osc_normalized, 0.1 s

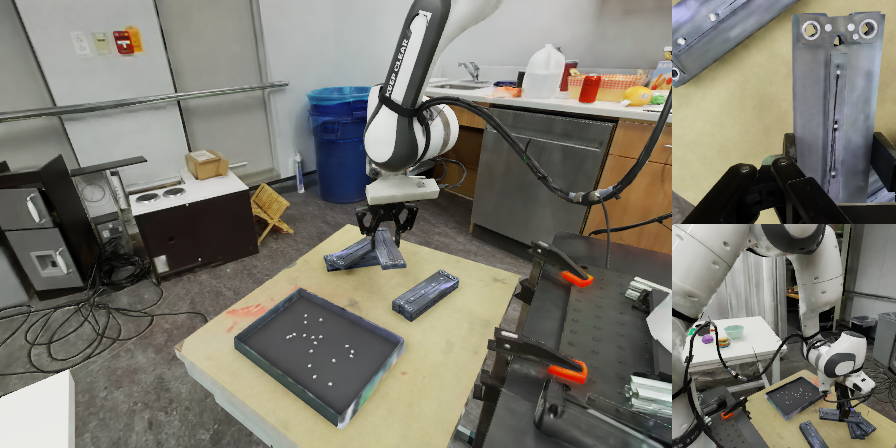R 509 -122 -22, 0 1 -100, 73 68 1, 53. Camera 180 489 398, 54 -70 -47, -81 -59 -4

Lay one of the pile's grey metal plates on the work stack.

[-0.034, 0.009, -0.002, 0.001, -0.001, 0.233, 0.70]
